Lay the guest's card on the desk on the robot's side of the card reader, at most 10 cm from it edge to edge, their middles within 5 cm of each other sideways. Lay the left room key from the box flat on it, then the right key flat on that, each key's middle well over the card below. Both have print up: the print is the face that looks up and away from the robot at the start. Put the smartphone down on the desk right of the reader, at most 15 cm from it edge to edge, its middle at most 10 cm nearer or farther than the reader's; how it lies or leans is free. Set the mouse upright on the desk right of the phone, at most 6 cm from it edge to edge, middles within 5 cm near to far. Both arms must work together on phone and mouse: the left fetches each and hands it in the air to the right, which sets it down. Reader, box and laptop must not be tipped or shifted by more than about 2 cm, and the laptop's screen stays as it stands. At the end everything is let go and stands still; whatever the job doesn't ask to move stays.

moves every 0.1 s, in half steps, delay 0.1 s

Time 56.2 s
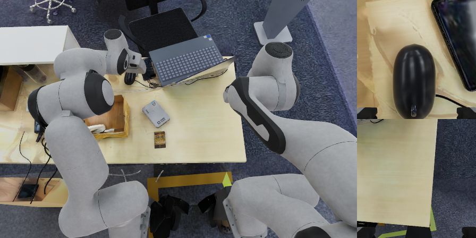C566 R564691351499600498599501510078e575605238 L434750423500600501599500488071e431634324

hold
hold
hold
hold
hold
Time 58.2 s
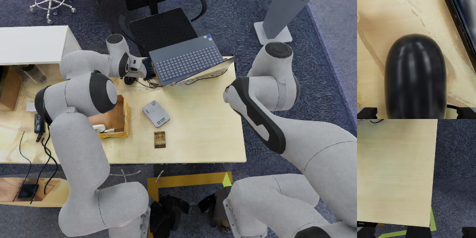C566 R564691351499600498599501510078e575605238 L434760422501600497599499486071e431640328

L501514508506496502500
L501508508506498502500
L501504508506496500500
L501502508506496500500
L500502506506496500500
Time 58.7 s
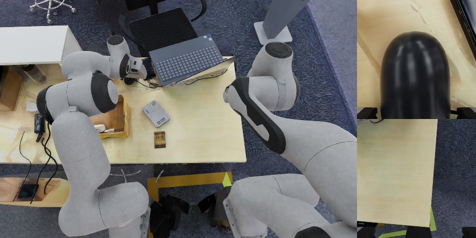C566 R564691351499600498599501510078e575605238 L434761423501600497599499486071e431641329

L500502506506496500500
L500502506506496500500
L500502506506496500500
L500502506506496500500
hold
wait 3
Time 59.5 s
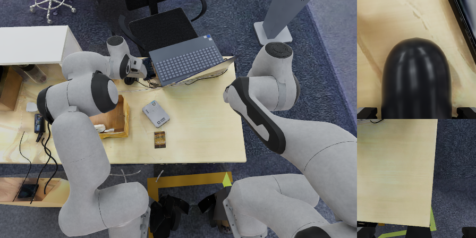C566 R564691351499600498599501510078e575605238 L434762424501600500599499488071e431641329

L500498496
L500498496
L500498496
L500498496
L500498496
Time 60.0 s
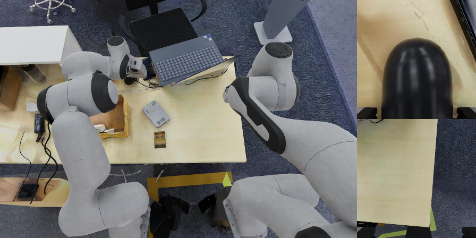C566 R564691351499600498599501510078e575605238 L434762424500600500599500488071e431641329

L500498496
L500496496
L500496498
L500496498
L500496498
L500496498
L500494498
L500494500500500500495
L500494500500500500495
L500494500500500500493
L500494500500500500493
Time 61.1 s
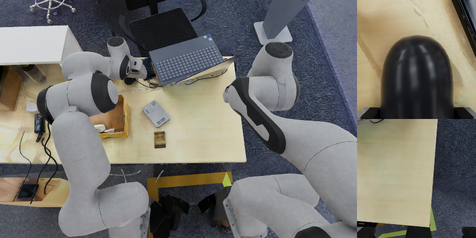C566 R564691351499600498599501510078e575605238 L434762424500600500599500488065e431641329

L500494500500500500493
L500494498500500500493
L502494498500500500495
L502496498500500500495
L502496498500500500506
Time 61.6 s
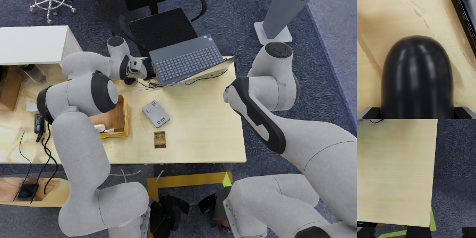C566 R564691351499600498599501510078e575605238 L434762423500600500599500488059e431641329

hold
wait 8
L500494500
L500488502
L500470500
L498456496
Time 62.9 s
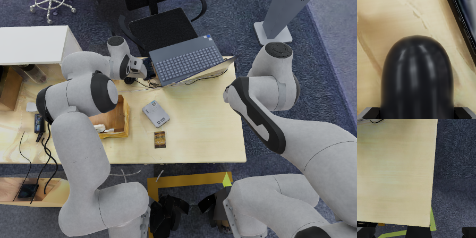C566 R564691351499600498599501510078e575605238 L434760424500600501599500488059e431639328

L499434486498502500500
L500416476
R498500500500498500500 L503394460494504500500
R496500500502494502500 L505380448494506500500
R490500497504486504500 L511376427494510498500
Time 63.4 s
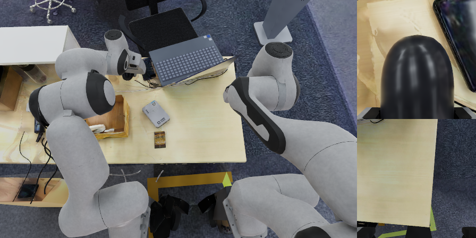C566 R564691351499600498599501510078e575605238 L434746422499600502599502487059e432630321

R484500497506480506500 L514380409494514496500
R476500496509472511500 L522394387494518496500
R472500494513468515500 L525406373494522496500
R466502492515460519500 L532424358494526498500
R463502489517456521500 L538434348496530498500
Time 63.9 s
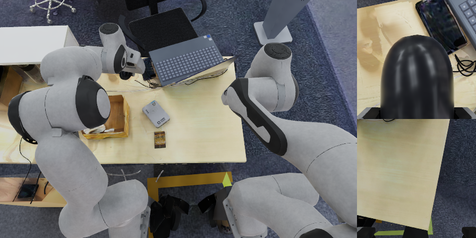C566 R561691351496600501596504526078e577606237 L438728406499600501598501479059e436614305

R461502487518452523500 L542448346498534496500
R459502487518452523500 L542454350500536496500
R459500487518450523500 L541464360504540494500
R459500487518450523500 L541468368509542493500
R459500487518450523500 L542474381511546491500
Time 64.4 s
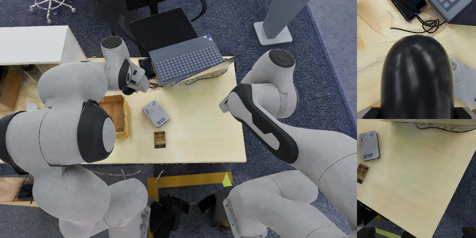C566 R554691350483598506583511555078e585608234 L447721381501600499591499459059e445603284

R459502487518452523500 L542478389513548491500
R453506487518452523500 L543482399515552491500
R449510487518452523500 L546484407515554491500
R441518488518450523500 L550486411515556489500
R437524488518450523500 L552486415517556487500
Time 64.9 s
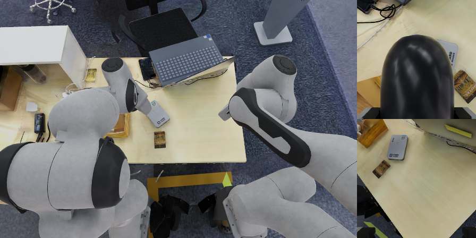C566 R546692348470595507561514578078e593609235 L454721361506600502575497434059e453599266

R431532487518450523500 L559488424517558485500
R425538489518452523500 L567492430517556485500
R420544491517452521500 L582496441517556483500
R418550493517452521500 L593500452515556481500
R418552495517452519500 L609506465513556479500
